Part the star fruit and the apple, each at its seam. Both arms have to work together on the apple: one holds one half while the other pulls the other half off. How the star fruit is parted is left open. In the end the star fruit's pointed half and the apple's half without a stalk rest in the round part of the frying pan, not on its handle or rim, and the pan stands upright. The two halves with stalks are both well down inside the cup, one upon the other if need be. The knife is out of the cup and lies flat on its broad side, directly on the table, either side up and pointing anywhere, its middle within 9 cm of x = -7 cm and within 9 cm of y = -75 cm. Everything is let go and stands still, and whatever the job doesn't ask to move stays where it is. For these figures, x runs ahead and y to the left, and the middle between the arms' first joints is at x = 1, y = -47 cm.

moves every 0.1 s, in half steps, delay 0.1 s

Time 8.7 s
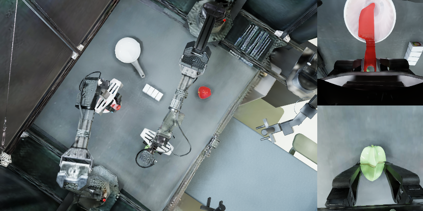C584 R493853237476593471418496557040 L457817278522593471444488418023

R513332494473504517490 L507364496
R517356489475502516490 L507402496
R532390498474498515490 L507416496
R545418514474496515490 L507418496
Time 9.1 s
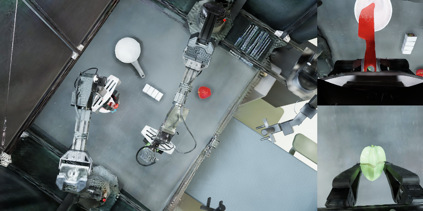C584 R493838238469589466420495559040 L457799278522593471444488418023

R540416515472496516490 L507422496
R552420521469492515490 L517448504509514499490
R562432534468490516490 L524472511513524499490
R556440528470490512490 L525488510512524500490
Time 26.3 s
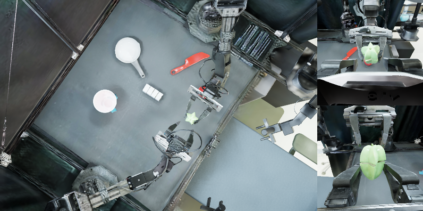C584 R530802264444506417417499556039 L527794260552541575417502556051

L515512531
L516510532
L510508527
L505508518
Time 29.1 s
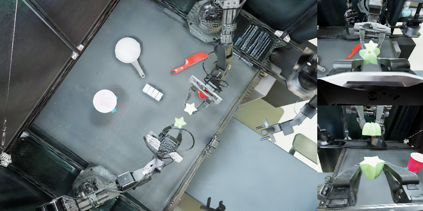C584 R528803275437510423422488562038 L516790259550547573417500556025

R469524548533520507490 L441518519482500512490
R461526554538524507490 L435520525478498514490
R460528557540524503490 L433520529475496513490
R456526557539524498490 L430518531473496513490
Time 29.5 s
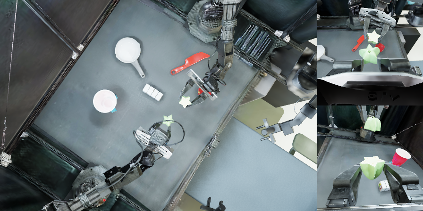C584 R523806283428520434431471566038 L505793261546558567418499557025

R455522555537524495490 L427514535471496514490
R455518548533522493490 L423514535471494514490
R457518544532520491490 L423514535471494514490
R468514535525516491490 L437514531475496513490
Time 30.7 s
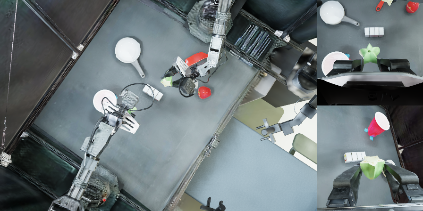C584 R505814307422558477441444558038 L468800274522592532417500556025

R468512535515510479490 L429520534475498516490
R466512536514510477490 L426522533473496517490
R464512537513510472490 L422522534472496520490
R465510534510508475490 L425522532476498518490
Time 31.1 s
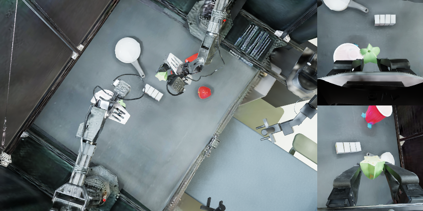C584 R500817314430570489437445554038 L457803278512598517417501556025

R458514541508508469490 L431530530478498517490
R455516545507508462490 L435542528476498515490
R463510535502508473490 L450536523484498513490
R462514537497506473490 L463540517491498508490
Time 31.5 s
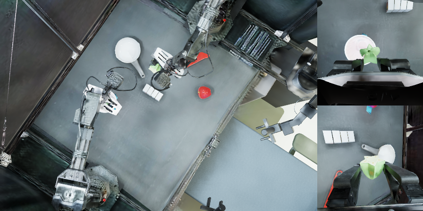C584 R493819323444583498429453553038 L447808282503600504417501556025

R459520540496502467490 L474548512494498506490
R457518537496504472490 L481546507493498504490
R453518542490506473490 L482554502493498504490
R455522541486502471490 L486562500
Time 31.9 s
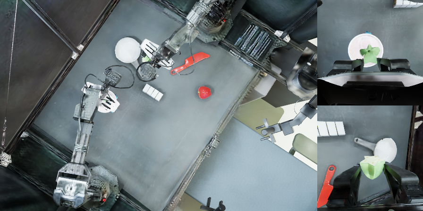C584 R487821331458591498423466554038 L444814284501600501417500555025

R457518537485502476490 L487556499
R452518543480504480490 L488536500
R451518539475500480490 L490522499
R454516536478502484490 L488514500
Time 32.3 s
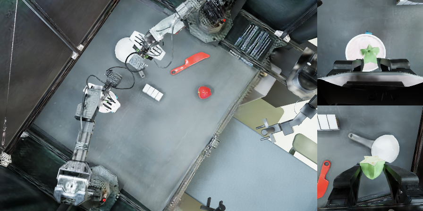C584 R481824339472596490418482554038 L444820284501600501417500555025

R451522539474502488490 L489512498
R452530536470498491490 L487514499
R457530533474502493490 L490508499
R463534528479506497490 L493506500
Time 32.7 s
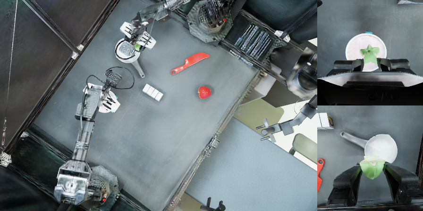C584 R475827345480595478416494553038 L443821284500600500417500555025

R472536516483504499490 L493506500
R477540512486502500490 L492508498
R488534510490504499490 L494508499
R494532506494504499490 L493506500
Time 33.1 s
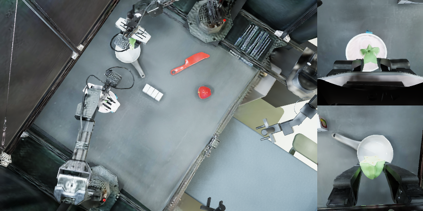C584 R469832350480592468416500554038 L443821284500600500417500555025

R499532503496504498490 L494506499
R499532503 L493506500
R500530504 L494506499
R500530504 L494506499
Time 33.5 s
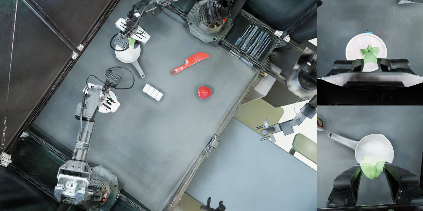C584 R468835350479592467416501554038 L443821284500600500417500555025

R500528504 L494506499
R500528504 L493506500
R500524504 L494506499
R501518502 L494506499
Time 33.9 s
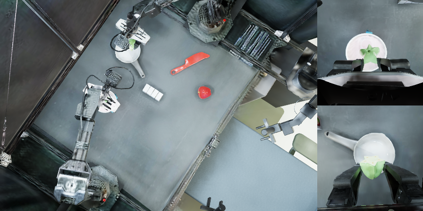C584 R468838350479592467416501554038 L443821284500600500417500555025

R501514502 L494506499
R502512503 L493506500
R501510502 L494506499
R502512503 L494506499
R502512503 L494506499
R502512503 L494506499
R502512503 L493506500
R502512503 L494504499
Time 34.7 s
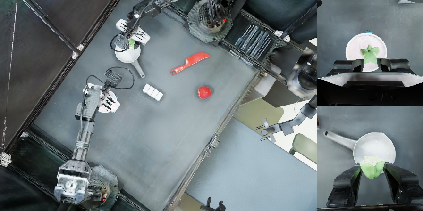C584 R468839350479592467416501555038 L443821284500600500417500555025

R500510504 L496504500
R499510503
R502512503 L497502499
R501510502
R501510502
R502512503
R501510502
R501512502
R501512502
R501510502
R501508502
R501510502
R501510502
R501510502
R501508502
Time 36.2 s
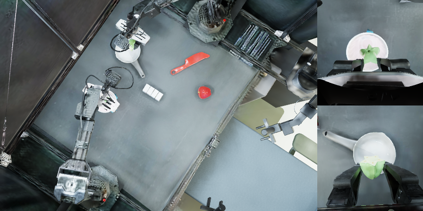C584 R468839350479592466416501555038 L442822284500600499416500555025

R502506503
R502506503
R495522508 L498518501
R489536512 L498536501
R490546511 L497548502
R497548507 L498550501
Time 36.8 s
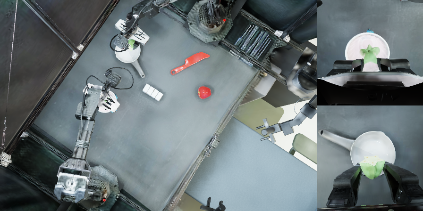C584 R467842351479592466416501555038 L442825284500600499416500555025

R500542504 L498550501
R501536502 L498550504
R504532502 L499544503
R502530503 L498538501
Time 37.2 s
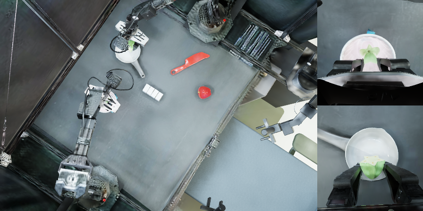C584 R466848352479592466416501555038 L441834285500600499416500554025

R504520502 L497530499
R505514504 L500526500
R504508502 L500516500
R504510502 L503506501
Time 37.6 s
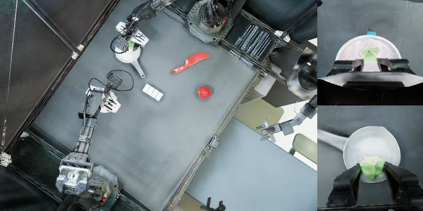C584 R466850352479592466416501555038 L441839285500600499416500554025

R504508502497502499514 L500502500500502500514
R504508502499502498511 L500500500502502499510
R502506503499502498509 L503500501502502499508
R504506502 L507500500
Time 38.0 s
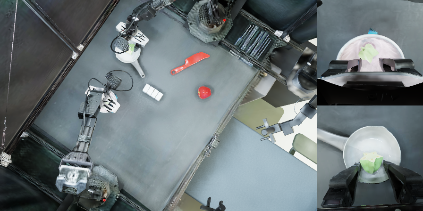C584 R466851352479592466416501555047 L440840285499600500416500554034

R504506502 L507498500
R502506503 L507498500
R502472503 L507464500
R504440502 L507432500
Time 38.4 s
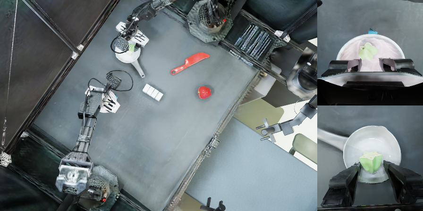C584 R467851352480592466416502555047 L440840285499600499416500554034

R507396496498506501514 L508388502
R510372486500508504514 L509358506
R532402472500514504508 L524370501511502495527
R552440459500518504500 L541394493516502492527
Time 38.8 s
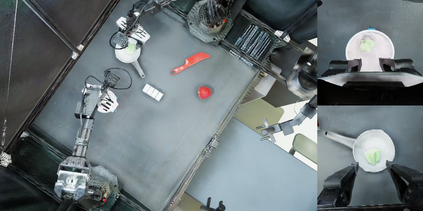C584 R469836351480592467420503559060 L440825284499600497416501554039

R567470452501520502500 L553412487520502490516
R548486467501512502500 L547436491516504492500
R543494470501510502500 L557454485518504488500
R545498474501514502500 L569464477524502485500
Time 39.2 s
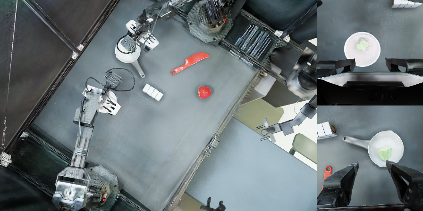C584 R478829345476592471426502568060 L446814282503600504416500554061

R554498465501516502500 L584466467529502482500
R543500470501510502500 L568474473522504486500
R539500472501508502500 L566476474522502486500
R541500476500512500500 L571476471524502485500
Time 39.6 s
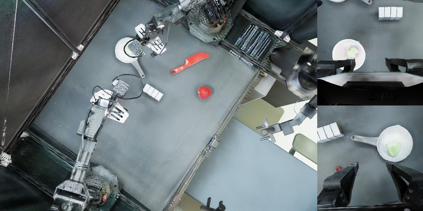C584 R486829340473593474433501574060 L456810278511598517416500554061

R549500469500514500500 L583474463525502484500
R538500473501508502500 L569478470520504487500
R537502476503508501500 L567478471520504487500
R539502475501512502500 L569476470524502485500
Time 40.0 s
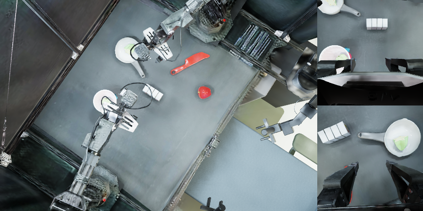C584 R493828336471593477439501580060 L467807273519594528416501554061

R547500470503512501500 L582474464527504483500
R537500476503506501500 L567478471520506487500
R538504478502506499500 L565480472520504487500
R541502476502512499500 L567480471522502486500
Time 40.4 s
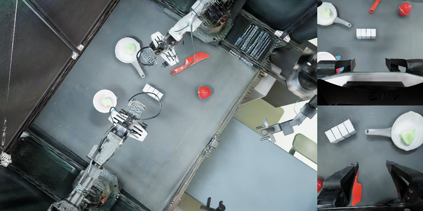C584 R499828332469593480446500584060 L478804268526588540416501554061

R552502469502514499500 L582474464528504484500
R540502477503506501500 L564480471521506489500
R543502475503508501500 L564480471521506489500
R552502469503516501500 L567478471522504486500
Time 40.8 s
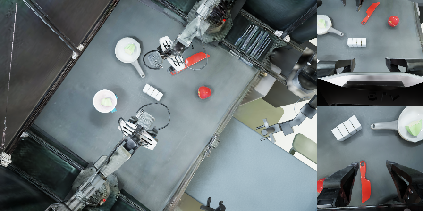C584 R506828327468593483453500588060 L489802263533580550415501553061

R557500466503514501500 L569478467523506488500
R561500458503514501500 L568480468523508488500
R561496454503518501500 L564480471522506490500
R566496451503518501500 L564480471521506489500
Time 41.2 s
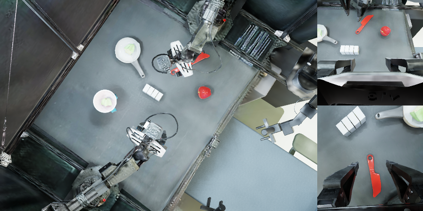C584 R516828322467594489465499594060 L499799258539571559415502553061

R567494449501518502500 L562482470522506490500
R567496449502520503500 L560486471521506491500
R569496448503520501500 L562488470520506494500
R552496459503514501500 L547492477515506497500
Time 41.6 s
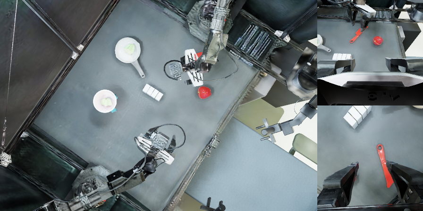C584 R528827315465594495478497598060 L508795254544561566415503553061

R552496462503514501500 L550496485515506497500
R557498459501518502500 L556496490517504494500
R571498452503520501500 L566494491519504493500
R555496460500514500500 L556492488516506495500
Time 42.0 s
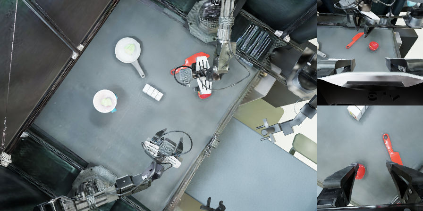C584 R538826309464593500490496599060 L516796252546554571415502553061

R553496461500516500500 L549498502512506497500
R553498461500518500500 L543502515508504497500
R558500460503516501500 L541508519506504498500
R550498468503512501500 L534504519505504497500
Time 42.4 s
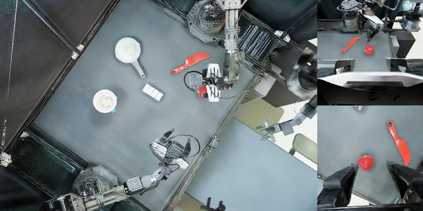C584 R547826302465593505501495600060 L523797252548550572416501555061

R535498477501508502500 L525498517
R524508482500506500500 L516494511
R516518485 L510492505
R513520487500504500500 L508490505
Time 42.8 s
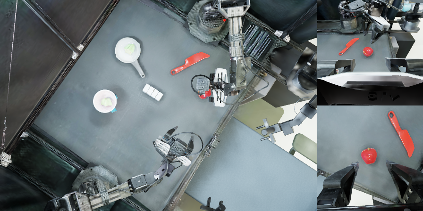C584 R553827299465593508507494600060 L525799254549549572417501556061

R513516487 L508490505
R513514487 L508490502
R513512487498502501500 L508490502
R512514490 L509488503
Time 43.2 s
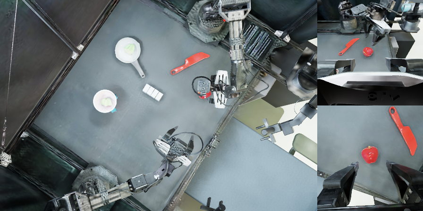C584 R554830298465593509509493599060 L525799254549549572417501556061

R511514488 L508490502
R508508490 L508490502
R507504493 L508492502
R506500494 L508490502
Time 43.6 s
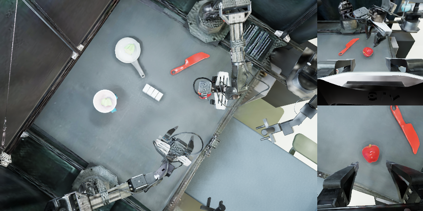C584 R555832298465593510510493599060 L525799254549549572417501556061

R506500494 L507490503
R506500494 L507490503
R503500493 L510488501
R503500493 L508490502
R504500495 L508492502
R503500493 L508490502
R503500493 L508490502
R503498493 L508490502
R504500495 L508492502
R503500493 L508490502
R503500493 L508490502
R503500493 L508490502
R503500493 L508490502
R503500493 L507490503
R503500493 L507490503
R502500496 L508490502
L510492501
L508490502
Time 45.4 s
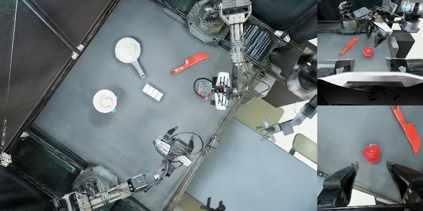C584 R556832297465593509509494599060 L525799254549549572417501556061

R503498498 L510492501
L507490503
L508490502
L508490502
L508490502
R491522504499494498500 L508490502
R483540506500490496500 L508490502
R480538510501492497500 L507492503
R478538514 L507490503
R480540513 L507490503
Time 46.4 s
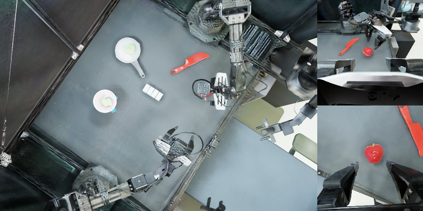C584 R555836296466594505505496600060 L525799254549549572417501556061

R480540513 L507490503
R482536512 L508490502
R483528514 L508490502
R484526513 L506494501
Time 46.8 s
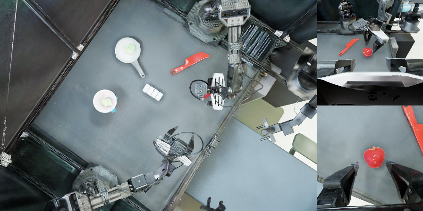C584 R553841297466594505504496600060 L526798254549548572417501556061

R487522513 L503496501
R487522513 L503496498
R485522514
R484522513 L503496498
